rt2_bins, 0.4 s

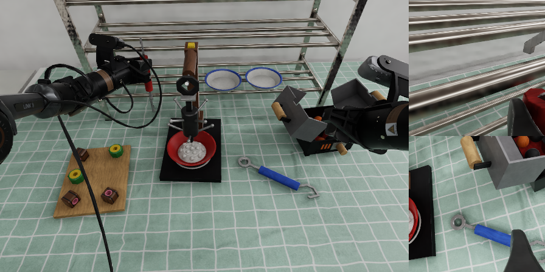R 304 -214 212, 67 6 -74, -21 -94 -27, 31. L 599 169 180, 85 -50 -18, -50 -86 6, 20. Camera 0 29 528, 69 -2 -72, -3 -100 -1

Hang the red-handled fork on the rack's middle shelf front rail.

0 151 142 115 78 133 144 176 128 128 119 128 128 128 255
